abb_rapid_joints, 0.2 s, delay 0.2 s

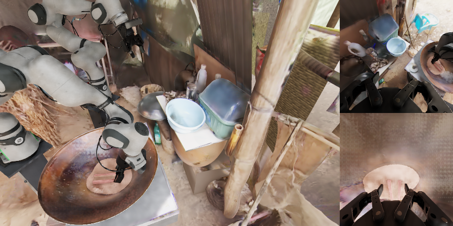R joints 18 45 1 -99 -8 118 -11, 512 -141 94, -38 -24 -89, 56 -83 -1, 72. L joints 7 -64 4 -162 -2 128 10, 354 341 520, 50 0 -86, 0 -100 0, 89. Camera 993 -462 907, -37 68 -63, 88 48 0
T_ROB_R: MoveAbsJ [18.1,45.0,1.0,-99.0,-8.0,117.6,-10.8], vmax, fine, tool0;
T_ROB_R: g_MoveTo 71.7;
T_ROB_L: MoveAbsJ [7.4,-63.7,4.0,-162.2,-1.5,128.1,9.7], vmax, fine, tool0;
T_ROB_L: g_MoveTo 89.2;

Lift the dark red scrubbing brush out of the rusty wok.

T_ROB_R: MoveAbsJ [17.8,45.4,0.7,-101.7,-8.3,122.2,-10.5], vmax, fine, tool0;
T_ROB_R: g_MoveTo 71.2;
